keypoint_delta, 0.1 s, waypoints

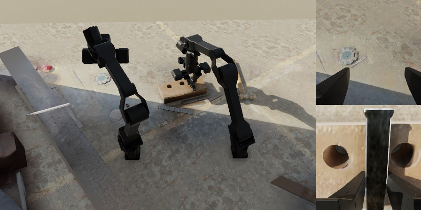R 154 1037 1068, 3 100 -4, 95 -2 30, 17. L -218 800 984, 0 66 76, 100 0 0, 58. Camera 1097, -1 75 66, 100 1 0

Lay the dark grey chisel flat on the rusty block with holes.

R500500500481500494519499506 L500500500505502500496501500
